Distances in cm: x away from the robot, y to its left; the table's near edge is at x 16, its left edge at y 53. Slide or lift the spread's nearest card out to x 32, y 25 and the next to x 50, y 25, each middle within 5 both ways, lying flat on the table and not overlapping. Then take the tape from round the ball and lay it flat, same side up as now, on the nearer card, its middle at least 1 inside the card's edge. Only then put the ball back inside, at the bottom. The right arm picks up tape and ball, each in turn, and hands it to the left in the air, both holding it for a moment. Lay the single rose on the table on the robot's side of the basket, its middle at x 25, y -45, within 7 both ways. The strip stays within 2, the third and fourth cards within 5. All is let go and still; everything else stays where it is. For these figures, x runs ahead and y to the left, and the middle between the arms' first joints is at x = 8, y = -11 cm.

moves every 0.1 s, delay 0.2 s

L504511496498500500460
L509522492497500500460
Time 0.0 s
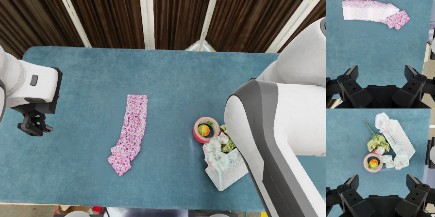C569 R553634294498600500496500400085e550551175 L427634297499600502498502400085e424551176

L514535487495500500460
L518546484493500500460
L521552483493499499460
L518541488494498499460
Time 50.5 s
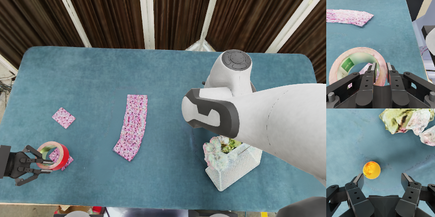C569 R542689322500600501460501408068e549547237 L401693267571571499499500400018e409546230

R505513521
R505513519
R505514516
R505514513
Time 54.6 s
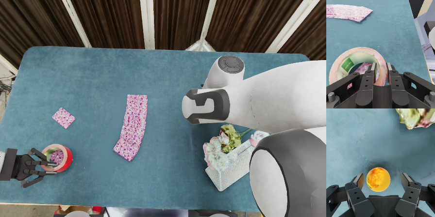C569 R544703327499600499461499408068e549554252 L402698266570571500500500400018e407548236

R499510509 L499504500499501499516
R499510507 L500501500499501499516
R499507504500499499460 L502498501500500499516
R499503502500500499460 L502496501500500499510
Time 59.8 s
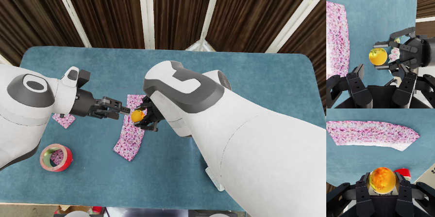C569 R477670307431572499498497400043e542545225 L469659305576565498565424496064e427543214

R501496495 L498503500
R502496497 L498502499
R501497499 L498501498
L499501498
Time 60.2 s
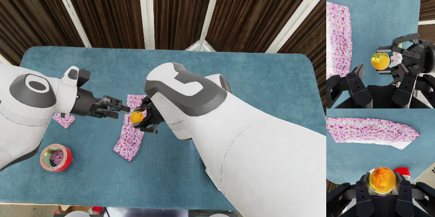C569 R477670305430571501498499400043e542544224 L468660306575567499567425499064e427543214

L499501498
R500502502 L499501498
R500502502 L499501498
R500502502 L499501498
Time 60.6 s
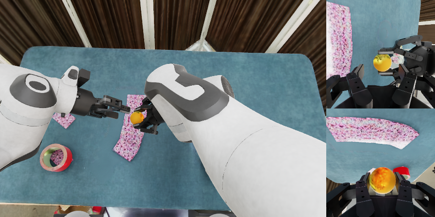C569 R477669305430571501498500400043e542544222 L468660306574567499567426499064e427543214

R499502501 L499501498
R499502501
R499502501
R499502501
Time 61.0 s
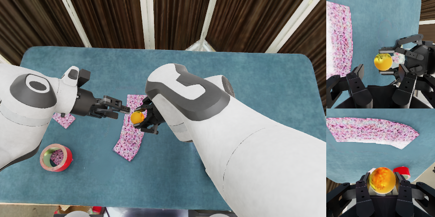C569 R477669305430571501498500400043e542544222 L468660306574567499567426499064e427543214

R499502501
R499502501
R499502501
R499502501
R499502501
R499502501
R499502501
R499501502
R499500502
R499500502
R499499503
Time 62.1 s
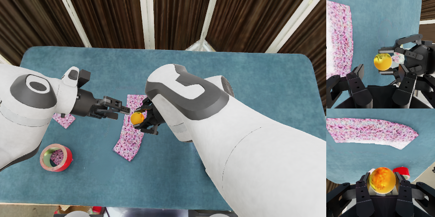C569 R477669305430571501498499400043e542544222 L468660305574567499567426499064e427543214

R499499502
hold
hold
hold
hold
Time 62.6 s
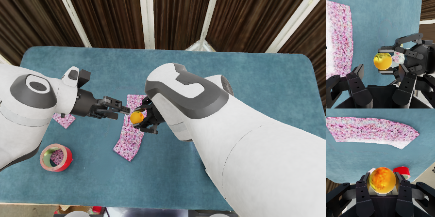C569 R477669305429571501498500400043e542544223 L468660305574567499567426499064e427543214

L508506500
L517513499
L523518499
L527520500
L526521501
L522520503
L515515504
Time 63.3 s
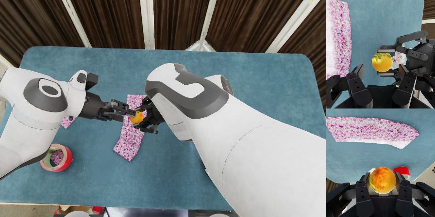C569 R477669305429571501498500400043e542544223 L473664304573569498569427499064e428543215

L509510505
L506505506502500497500
L505502507502499497500
L504501506
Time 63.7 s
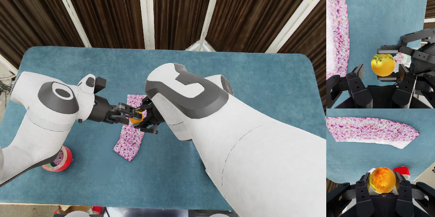C569 R477669305429571501498500400043e542544223 L477668303573569498569427500064e429543219

L503501505
L503500504
L502500504
L502500502500500500460
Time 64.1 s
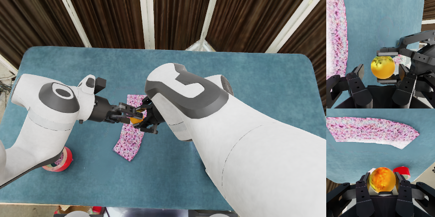C569 R477669305429571501498500400043e542544223 L477668304574567499567426499064e429543220

L501500501500500500460
L500500500500500500460
L500500499500500500460
L499500499500500501460
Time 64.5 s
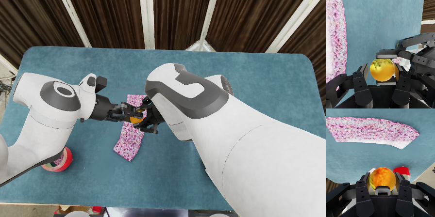C569 R477669305430571501498500400043e542544223 L478668305574567499567426499046e429543221

L499500499500500501460
L499500499500500501460
hold
hold
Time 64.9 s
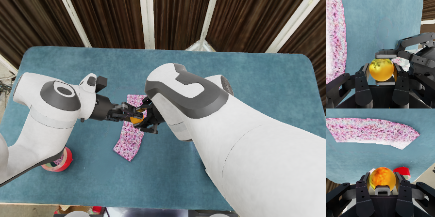C569 R477669305430571501498500400043e542544223 L478668305574567499567426499043e429543221

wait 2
R500499500500500500540
R500499500500500500540
R500499500500500500540
R500499500500500500534 L499499498
R509490500500500500523 L492497497498500501490
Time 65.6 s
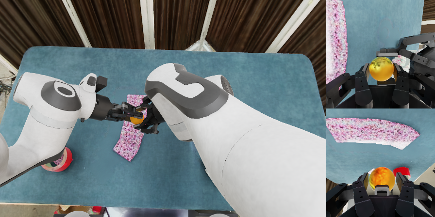C569 R477669305430571501498500400057e542544223 L478669305574567500567426499043e429543221

R518481500500500500512 L483496497497500503490
R532475498500499500500 L473495496497499506490
R544471497500498498500 L465493496497498507490
R552470494500498497500 L461490496497497508490
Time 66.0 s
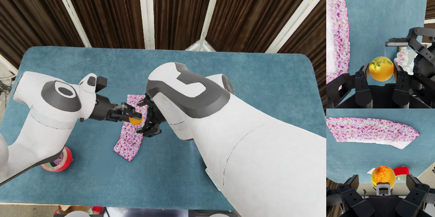C569 R478668306429571501499500400085e542544222 L476669305572570498570428499043e429543221

R542477490500499497500 L470490495498497505490
R543485486500498496500 L470492490497497505490
R545493482499496494500 L469496484496497506490
R551497481499495493500 L464498480496497508490
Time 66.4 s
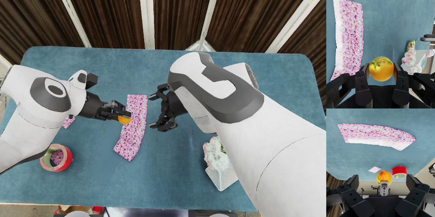C569 R489661308429571500502502400085e545543216 L467669306566575498575434501043e428543218

R542498484499497494500 L471497482497497506490
R544497485500496495500 L470498481497497506490
R546498484501494494500 L469499479497497507490
R552498483501492494500 L465500477496497508490
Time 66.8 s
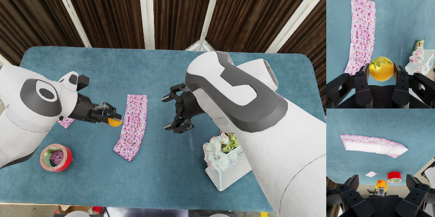C569 R501660306433574497507502400085e546543212 L459669303560580497580440504043e428543214

R542497485501495495500 L471499481497497506490
R543497485501495495500 L470499481497496506490
R545497484502493494500 L468500479497496507490
R550497483502492493500 L465502477496496509490
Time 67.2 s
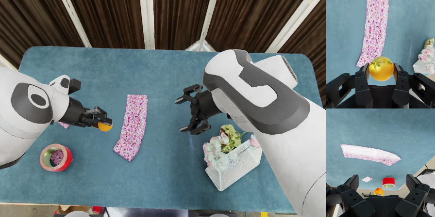C569 R513660304436577493513502401085e547543211 L451670300554584496584446507043e428543210

R541496486502494495500 L471501480497497507490
R542495487501494495500 L471501480497497507490
R544496486501493495500 L469501479497497508490
R549496486501492494500 L465502478496496509490
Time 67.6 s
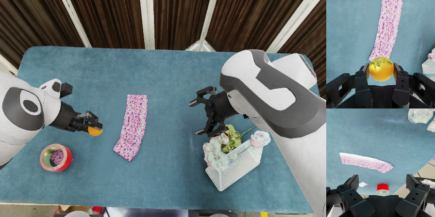C569 R525661302440580491519503402085e548543210 L442672296548588494588453509043e429543207

R539495489501494495500 L471501481497496507490
R541494490501494495500 L471501480497496507490
R543495489501493495500 L469502479497497508490
R549495488501492494500 L465503477497496509490
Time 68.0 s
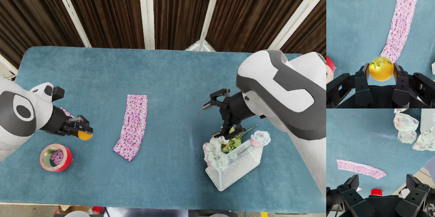C569 R537661299445582488526503403085e549543209 L434673293541591492591460512043e430543205

R540495490501494496500 L472502480497496507490
R541496490501494495500 L471502479497496507490
R544498490500493495500 L470503478497497508490
R549499489500492494500 L466504477497497510490
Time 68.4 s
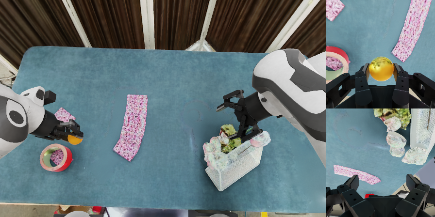C569 R548661298449585486532504405085e550543209 L426674289534594491593467514043e431544203

R540499491499494496500 L473503480497497508490
R541503493499494496500 L472506480497496508490
R544507494499492495500 L471509479497496509490
R550511495499491494500 L467512478496496511490
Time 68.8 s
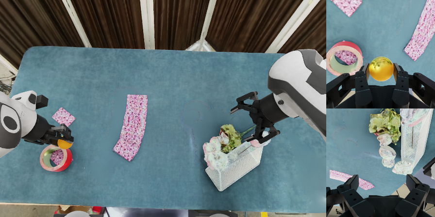C569 R560660296454588486538505407085e551543209 L418675285527596489595475516043e432544202

R541510497498493496500 L474510480497496508490
R541514500499494496500 L476513481496496508490
R540517501499493495500 L478515483496497508490
R540518502499493495500 L478516484496497508490
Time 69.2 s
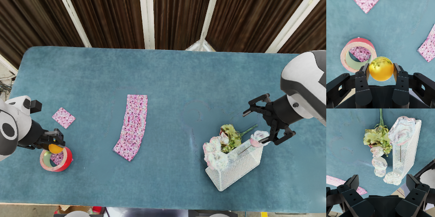C569 R571661294459590484544504410085e552543212 L410678282519597488597483519043e433544202

R537517502499494495500 L481517485496497506490
R531514501498495496500 L484516487496497504490
R527513501498496496500 L486515488496497503490
R523512501499496496500 L488514490496498503490
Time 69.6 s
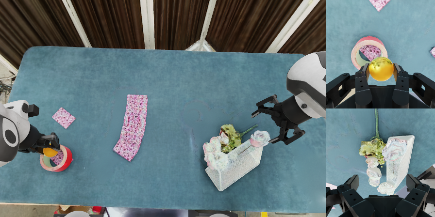C569 R580665295463591482549503413085e555543217 L404681280512599487598491520043e434544204

R521511501499497497500 L490513490496498503490
R520510500499497497500 L492512491496498502490
R519509499499498497500 L492511491496497502490
R519508499499498497500 L492511490496497502490
